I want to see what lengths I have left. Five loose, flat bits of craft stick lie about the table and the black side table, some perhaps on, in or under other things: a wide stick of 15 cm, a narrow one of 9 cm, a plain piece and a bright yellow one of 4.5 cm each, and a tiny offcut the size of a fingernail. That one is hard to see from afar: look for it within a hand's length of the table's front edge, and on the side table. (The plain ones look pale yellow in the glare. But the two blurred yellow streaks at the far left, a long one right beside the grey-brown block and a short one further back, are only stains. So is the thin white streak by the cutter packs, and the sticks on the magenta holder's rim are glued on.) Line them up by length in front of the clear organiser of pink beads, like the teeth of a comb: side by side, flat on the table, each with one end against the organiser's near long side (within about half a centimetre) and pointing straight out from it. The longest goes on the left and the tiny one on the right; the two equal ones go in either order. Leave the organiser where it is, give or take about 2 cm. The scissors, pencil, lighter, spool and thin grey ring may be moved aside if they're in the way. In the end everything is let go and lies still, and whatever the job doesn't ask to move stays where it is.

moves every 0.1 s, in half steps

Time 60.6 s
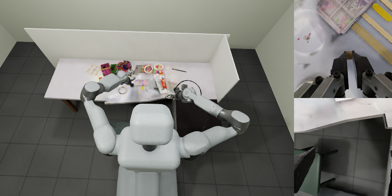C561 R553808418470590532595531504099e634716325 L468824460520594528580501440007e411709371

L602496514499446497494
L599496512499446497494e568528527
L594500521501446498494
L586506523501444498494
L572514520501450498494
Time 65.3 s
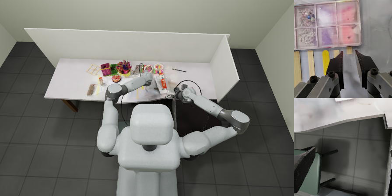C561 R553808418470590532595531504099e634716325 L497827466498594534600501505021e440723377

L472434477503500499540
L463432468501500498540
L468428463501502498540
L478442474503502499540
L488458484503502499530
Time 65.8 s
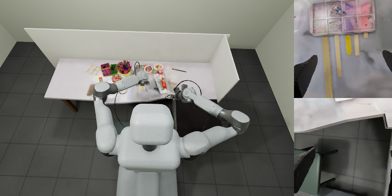C561 R553808418470590532595531504099e634716325 L489814457497594534600501505091e424715376

L499476493501502498515
L498486503501500498505
L501490507
L501490507
L501490507
L501490507
L501490507
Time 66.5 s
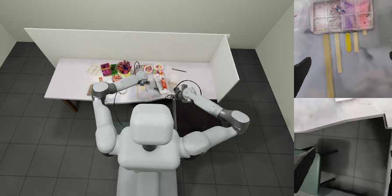C561 R553808418470590532595531504099e634716325 L489812457498594534600500505100e423714375

L500494504
L498498503
hold
hold
hold
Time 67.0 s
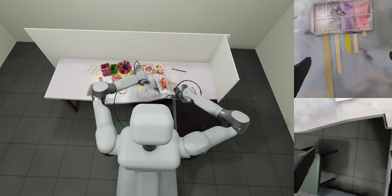C561 R553808418470590532595531504099e634716325 L489812457498594534600500505100e423714375

hold
hold
hold
hold
hold
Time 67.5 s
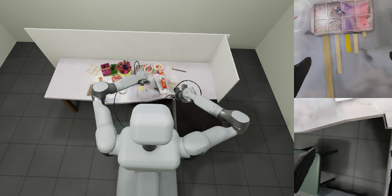C561 R553808418470590532595531504099e634716325 L489812457498594534600500505100e423714375

hold
hold
hold
hold
hold
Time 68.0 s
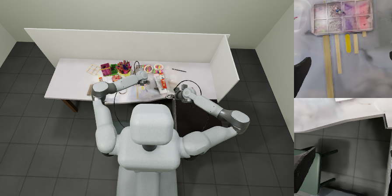C561 R553808418470590532595531504099e634716325 L489812457498594534600500505100e423714375

done
